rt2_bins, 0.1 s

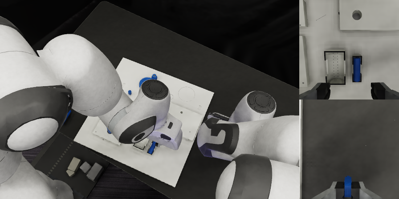R 458 -148 85, 0 0 -100, 12 -99 0, 8. L 321 86 79, -13 -2 -99, 12 -99 0, 51. Camera 37 -89 1035, 38 23 -89, 52 -86 0

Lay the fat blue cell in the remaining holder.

0 126 149 127 128 128 128 255 123 151 128 127 129 128 84
